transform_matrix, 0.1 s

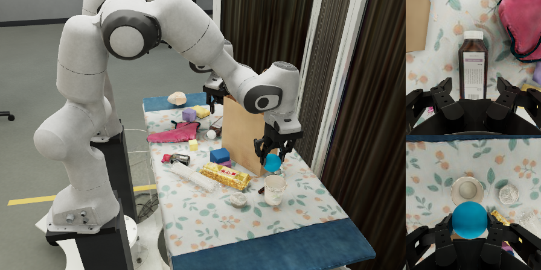R 582 -255 151, 0 0 -100, -100 -5 0, 51. L 512 188 87, 1 0 -100, -73 68 0, 75. Camera 200 -1069 818, 15 82 -55, 98 -18 0
right matrix: 0.054 -0.999 0.000 0.582 -0.999 -0.054 -0.002 -0.255 0.002 0.000 -1.000 0.151; gripper: 0.051
left matrix: -0.680 -0.733 0.005 0.512 -0.733 0.680 -0.001 0.188 -0.003 -0.005 -1.000 0.087; gripper: 0.075

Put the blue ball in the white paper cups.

right matrix: 0.056 -0.998 0.000 0.582 -0.998 -0.056 0.000 -0.255 0.000 0.000 -1.000 0.151
left matrix: -0.683 -0.730 -0.002 0.513 -0.730 0.683 0.010 0.188 -0.006 0.008 -1.000 0.083
